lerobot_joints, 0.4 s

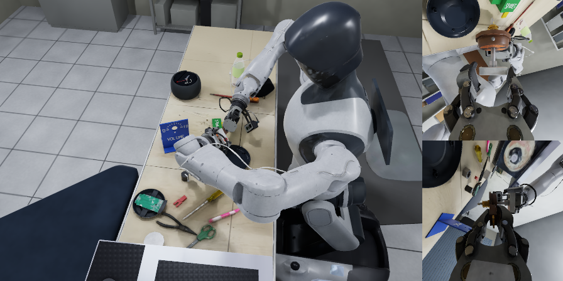R joints 30 -24 -51 -122 -135 26 -5, 351 -54 152, 24 95 -18, -43 27 86, 15. L joints -31 -50 34 -92 -106 36 -55, 365 29 202, -33 -79 -52, 60 -60 53, 61. Camera 291 835 1122, 9 -64 -76, -99 -15 1
{"right_j1.pos": 30.0, "right_j2.pos": -24.4, "right_j3.pos": -51.2, "right_j4.pos": -121.9, "right_j5.pos": -135.2, "right_j6.pos": 26.0, "right_j7.pos": -5.5, "right_grip.pos": 13, "left_j1.pos": -31.2, "left_j2.pos": -50.0, "left_j3.pos": 33.9, "left_j4.pos": -91.7, "left_j5.pos": -105.9, "left_j6.pos": 36.3, "left_j7.pos": -54.7, "left_grip.pos": 50}

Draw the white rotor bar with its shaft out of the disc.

{"right_j1.pos": 30.0, "right_j2.pos": -24.4, "right_j3.pos": -51.2, "right_j4.pos": -121.8, "right_j5.pos": -135.1, "right_j6.pos": 26.0, "right_j7.pos": -5.5, "right_grip.pos": 0, "left_j1.pos": -36.4, "left_j2.pos": -45.1, "left_j3.pos": 33.7, "left_j4.pos": -96.4, "left_j5.pos": -106.5, "left_j6.pos": 40.2, "left_j7.pos": -55.2, "left_grip.pos": 17}
